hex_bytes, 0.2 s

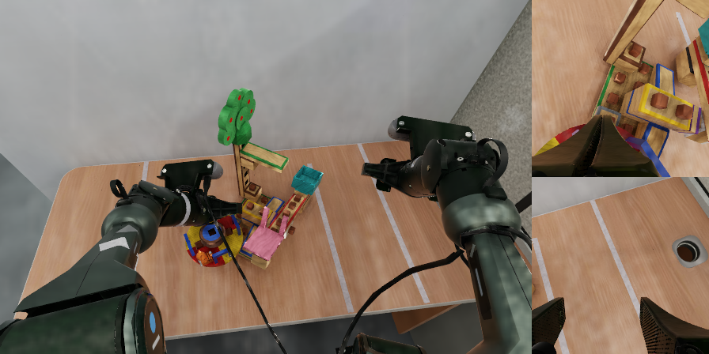R 252 460 330, 13 85 51, 97 0 -25, 59. L -100 558 328, 35 81 46, 94 -32 -14, 0. Camera 657, 0 80 60, 100 0 0

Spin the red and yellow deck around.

8008008008008008006718157777C68067FB54FFFF
